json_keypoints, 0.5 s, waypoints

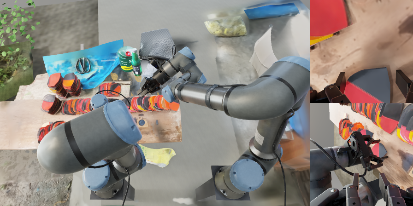R 399 139 226, -35 77 -54, 23 -49 -84, 32. L 311 320 6, 5 0 -100, -48 -88 -2, 74. Camera -137 44 1011, 52 3 -86, 1 -100 -3
{"right": {"points": [440.8, 47.4, 291.1, 392.6, 152.0, 248.4, 404.4, 126.6, 204.5]}, "left": {"points": [305.2, 319.5, 126.1, 288.1, 278.5, 5.0, 333.2, 361.1, 7.3]}}

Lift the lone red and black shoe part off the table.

{"right": {"points": [440.8, 47.4, 291.1, 392.6, 152.1, 248.6, 404.5, 126.6, 204.6]}, "left": {"points": [294.9, 329.9, 131.4, 276.1, 290.2, 10.3, 324.2, 370.4, 12.7]}}
